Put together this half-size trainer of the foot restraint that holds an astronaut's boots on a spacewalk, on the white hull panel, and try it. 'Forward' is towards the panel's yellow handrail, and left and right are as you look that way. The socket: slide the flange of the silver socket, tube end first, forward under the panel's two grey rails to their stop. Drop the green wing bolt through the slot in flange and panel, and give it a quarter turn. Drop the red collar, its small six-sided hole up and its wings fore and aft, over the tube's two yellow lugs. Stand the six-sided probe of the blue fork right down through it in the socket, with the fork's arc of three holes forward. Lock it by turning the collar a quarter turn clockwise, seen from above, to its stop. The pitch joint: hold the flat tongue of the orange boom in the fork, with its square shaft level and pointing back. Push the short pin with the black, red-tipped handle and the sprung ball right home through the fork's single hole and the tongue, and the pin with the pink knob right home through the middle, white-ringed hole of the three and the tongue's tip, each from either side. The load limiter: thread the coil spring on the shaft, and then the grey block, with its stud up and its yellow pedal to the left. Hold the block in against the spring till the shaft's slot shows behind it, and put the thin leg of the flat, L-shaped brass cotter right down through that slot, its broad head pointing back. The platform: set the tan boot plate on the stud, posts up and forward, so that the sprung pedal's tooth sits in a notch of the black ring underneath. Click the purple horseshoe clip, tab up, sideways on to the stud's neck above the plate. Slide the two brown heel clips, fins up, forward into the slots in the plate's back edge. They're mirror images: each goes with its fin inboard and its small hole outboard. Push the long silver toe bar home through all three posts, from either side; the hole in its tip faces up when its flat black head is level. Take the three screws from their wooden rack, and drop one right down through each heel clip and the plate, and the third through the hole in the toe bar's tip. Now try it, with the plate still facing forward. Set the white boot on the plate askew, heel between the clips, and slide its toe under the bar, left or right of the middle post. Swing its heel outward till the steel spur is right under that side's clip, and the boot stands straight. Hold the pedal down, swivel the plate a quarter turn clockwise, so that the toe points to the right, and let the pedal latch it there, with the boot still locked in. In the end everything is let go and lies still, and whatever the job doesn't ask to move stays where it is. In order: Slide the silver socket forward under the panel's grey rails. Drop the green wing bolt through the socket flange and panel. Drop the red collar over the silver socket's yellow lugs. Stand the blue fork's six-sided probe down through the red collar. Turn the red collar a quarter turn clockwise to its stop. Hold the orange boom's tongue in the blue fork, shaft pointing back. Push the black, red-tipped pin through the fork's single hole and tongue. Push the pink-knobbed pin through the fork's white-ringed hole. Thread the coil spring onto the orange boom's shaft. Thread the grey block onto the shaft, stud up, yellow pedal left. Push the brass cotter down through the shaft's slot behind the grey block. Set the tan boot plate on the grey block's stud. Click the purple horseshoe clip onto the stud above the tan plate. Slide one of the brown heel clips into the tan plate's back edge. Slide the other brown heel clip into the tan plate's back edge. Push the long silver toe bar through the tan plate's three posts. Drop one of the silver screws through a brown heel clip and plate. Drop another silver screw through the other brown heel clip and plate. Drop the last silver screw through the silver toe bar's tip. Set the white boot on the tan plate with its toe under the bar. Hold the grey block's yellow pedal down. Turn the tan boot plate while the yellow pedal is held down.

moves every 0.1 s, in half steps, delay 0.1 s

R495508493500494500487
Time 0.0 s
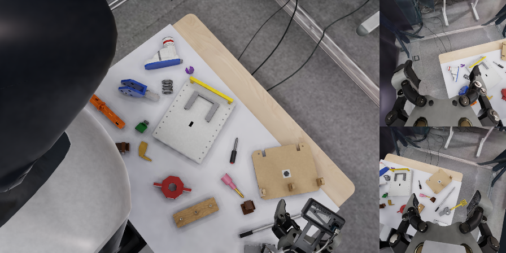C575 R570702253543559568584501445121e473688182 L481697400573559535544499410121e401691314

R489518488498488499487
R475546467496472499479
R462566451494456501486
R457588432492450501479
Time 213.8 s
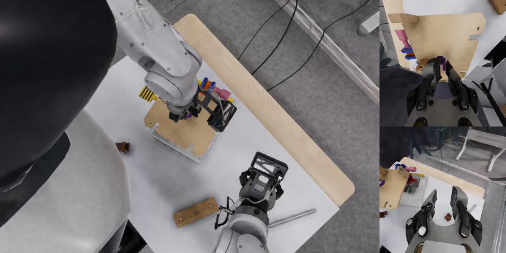C575 R553717283536547580591500459034e539643167 L503725315509600498447503415011e444634366

L497500495
L497500495
L497500495
L497500495
L498500496
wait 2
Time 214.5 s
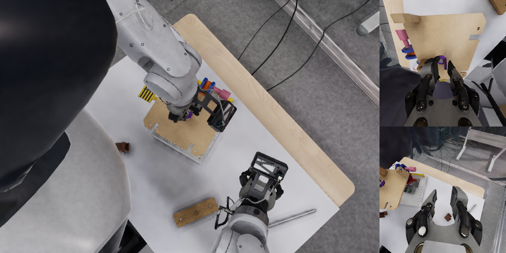C575 R553717283536547580591500459034e539643167 L503725315509600498447503415017e444634366

hold
L498494499
L498488499
L497466500
L493450502
L478436498498512499500
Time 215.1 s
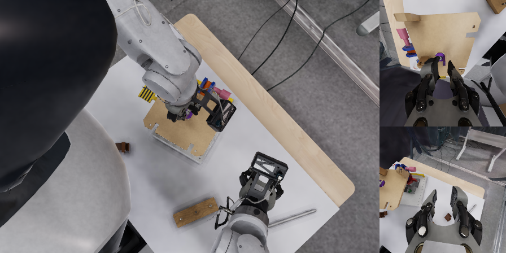C575 R553717283536547580591500459034e539643167 L502721314508600498447502415017e443631367

L461430494497524497500e468442523
L431458490493542497509e449448528
L406488486491556495509
L392536484491558498505
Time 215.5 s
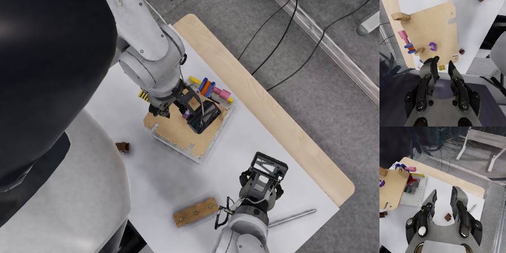C575 R553717283536547580591500459034e539643167 L492710312509599492428501431022e436624372

L397564481490558497500
L401592482489550501500
L406602483490544502500
L415612485493540502500
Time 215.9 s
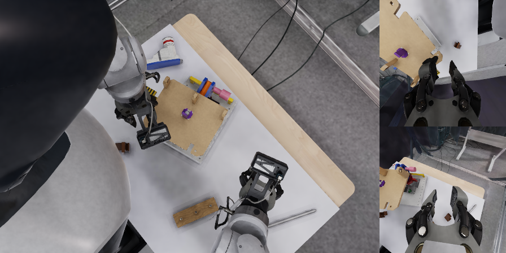C575 R553717283536547580591500459034e539643167 L474724308507598482406500466025e425627375

L423618487493536502500e506544492
L433624487495530503500e521548486
L441624491495526503500
L458608489497518503500
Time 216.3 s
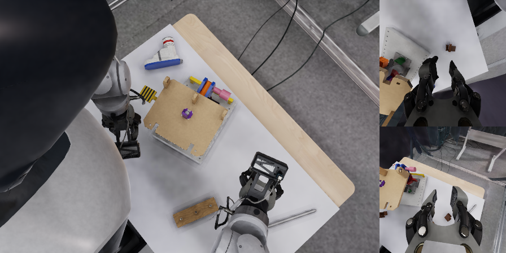C575 R553717283536547580591500459034e539643167 L461747306503597476401500490025e426636373

L469592490499510504500
L484558487
L491532495
L497512495
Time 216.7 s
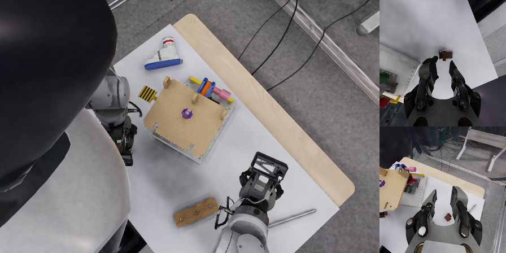C575 R553717283536547580591500459034e539643167 L457763304500597475400499497025e429646369

L497504497
L497502497
L496502499
L496502499
L496502499
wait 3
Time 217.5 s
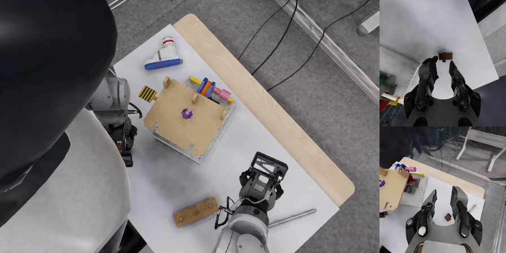C575 R553717283536547580591500459034e539643167 L456764304500597475400499497025e430646369

hold
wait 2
L501508498
L501516496
L500530490500498497500
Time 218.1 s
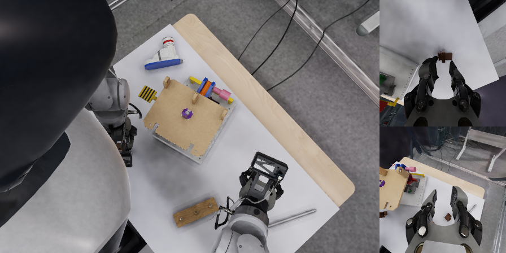C575 R553717283536547580591500459034e539643167 L456765304499597475400499496025e430648368

L501542486
L497536487
L499524492
L501512496500500500475
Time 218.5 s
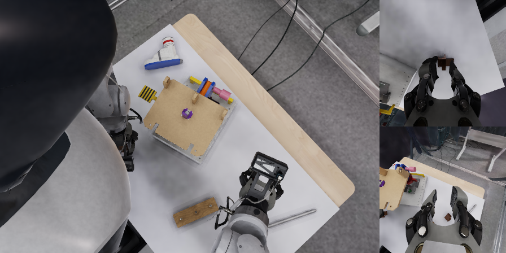C575 R553717283536547580591500459034e539643167 L456772302501597475400500495025e431652366

L500504497500500500475
L500500497500500500486
L501500498500500500491
L501500498500500500491
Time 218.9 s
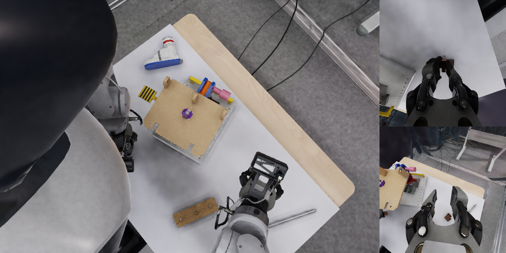C575 R553717283536547580591500459034e539643167 L456773302501597475400500495010e431653365

L501500498500500500491
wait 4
L501492498
L501486498
L503458500497498500491
L505436504
L517406504492490501491
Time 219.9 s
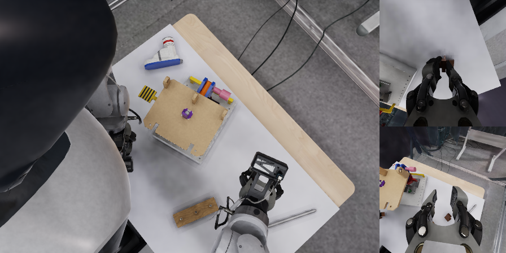C575 R553717283536547580591500459034e539643167 L456768301500597474400499495010e430650367

L527386501485484503491
L543376504476476504491
L552372503469470506491
L559374507465464505491e453428523
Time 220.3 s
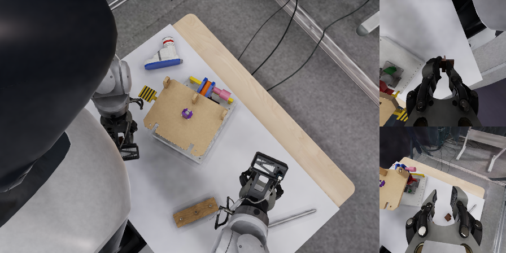C575 R553717283536547580591500459034e539643167 L460745300500592460402492481010e423637374

L563378508462460505491e455436518
R496492502497492497505 L565384509460458509491
R489484504494486495505 L569386507457454509491
R477458507486468491505 L575390509454450512491
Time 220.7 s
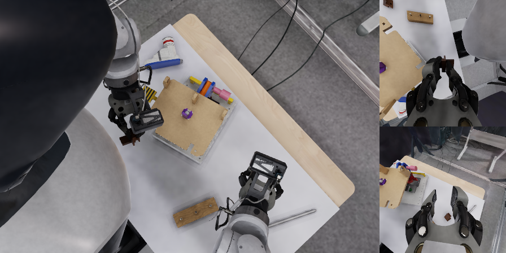C575 R552717284534548581593499462037e539642167 L472720300509576436413475458010e414626377

R464438509480450489500 L575394509452450512491
R470416512478442482500 L578404509450448511491
R467410512477438481500 L578412509447446511491
R466404514478434480500 L576426508445446514491
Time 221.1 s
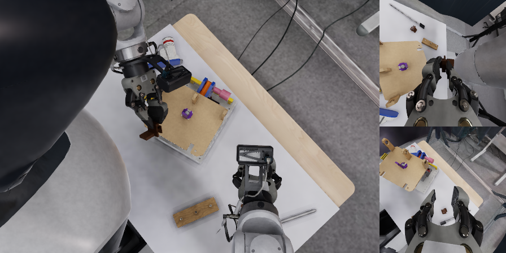C575 R541704285501562579599488507040e538634164 L490697301535546418439445443010e407625377

R465406515478434480500 L575440506445444514491
R465408518478436480500 L574456504445444514491
R463408524479436481500 L571466501445446514491e513530497
R468428530484446485500 L570488500445448514491e528542494
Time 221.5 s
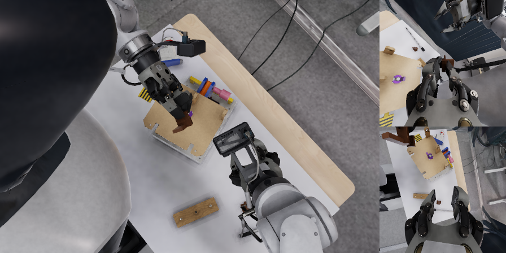C575 R532690286477576561585485550040e542634168 L505687302562521424466420450010e406629377

R470450534490456487500e546536586 L568506496443450516491
R475488531493474492500e528534564 L559538497452456515491
R476514532500490497500 L551556495458462510491
R485522519 L529552495474476507491
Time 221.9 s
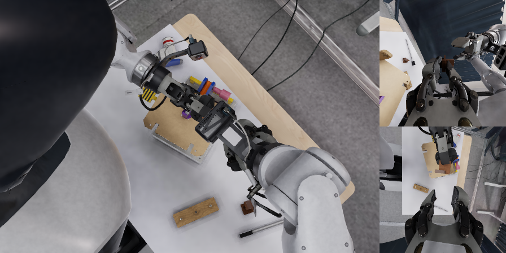C575 R527683291470582549568483571040e549640182 L519690303584504446489404475010e413640375

R488518508 L513540493486490504491
R495508506 L508516499494496501491
R496504502 L503504500
L502496501
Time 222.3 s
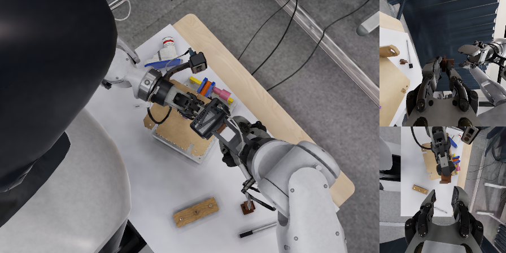C575 R525685293469582548567483572040e550642184 L522697302588502453493402484010e417648372

L502496501
L502496501
L502496501
L502496501
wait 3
R498508506
R494516511
R485530519499498502500
R481542526499498504500
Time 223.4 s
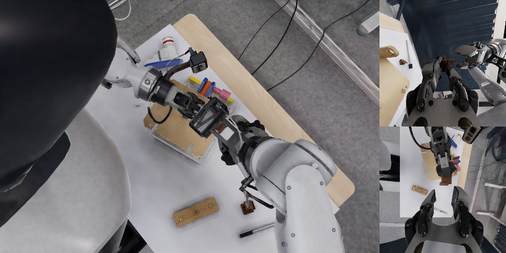C575 R525688294469582548567483572040e550643186 L522696302588501453493402484010e417648372

R482536522
R486526514
R492512509500498500461
R495504503500498500461
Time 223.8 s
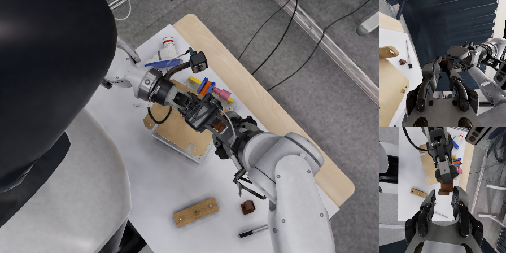C575 R522694298468582548567484573033e551647189 L522696302588501453493402484010e417647372

R499498502500500500474
R500498500500500500476
R500498500500500500476
R500498500500500500476
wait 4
L500500500500500500514
L500500500500500500514
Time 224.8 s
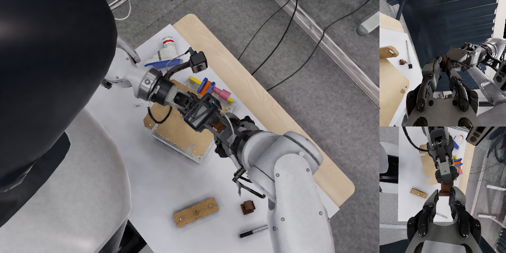C575 R522694298468582547567484573025e551647190 L522696302588501453493402484010e417647372

L500500500500500500511
hold
hold
hold
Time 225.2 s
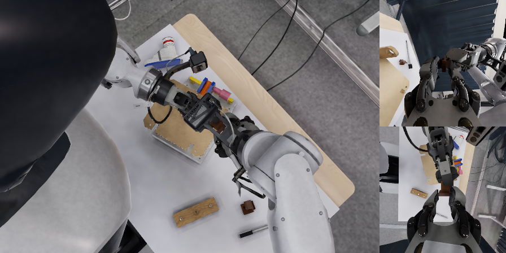C575 R522694298467582547567484573025e551647190 L522696302588501453493402484022e416647372

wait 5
R497500497 L493500502
R497498495 L488500506
R472514493497496500490 L472502516
R448530491494492501490 L457504524
R411558489492488504490 L446512544515496504500
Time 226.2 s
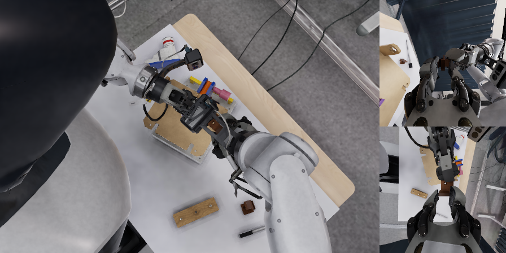C575 R519695298468582546566484574025e550648191 L518696305588501453493402484022e413646372

R391576492490486502490 L443516557526494506500
R377586490489484504490 L440522583543490507500
R374584493491482505490 L439532600558488511500
R377584493488484506490 L441534611565486512500
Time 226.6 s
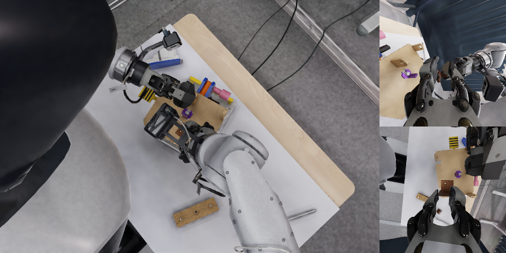C575 R500710297464585539559489580025e548657198 L506700318590516459498408460022e399638374

R381582494488486506490e459578557 L441532611566486510500
R409564504492488504490e461564548 L439532613566486510500
R434546511493490505490 L438534612565486512500
R472524516496494502490 L438534612567486513500
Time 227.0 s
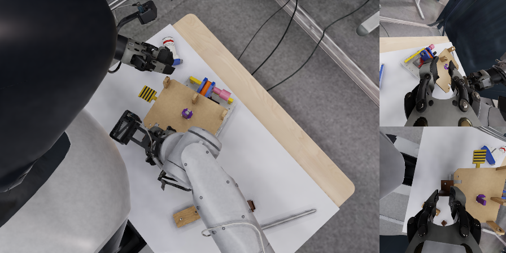C575 R480724297459586531552495585025e543669208 L494708342590539482511439421022e383629372

R491512514 L438534612568486511500
R499504507 L443530603562486509500
L444532594556486510500
L458526561539492509500
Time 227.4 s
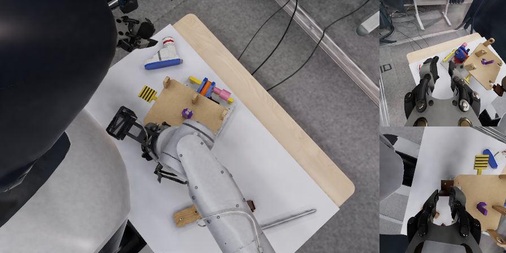C575 R478726300458586529551496586025e541671212 L483714365588547513523485404022e375626369

L472518534521496506500
L487510516509498502500
L493506505
L496504499
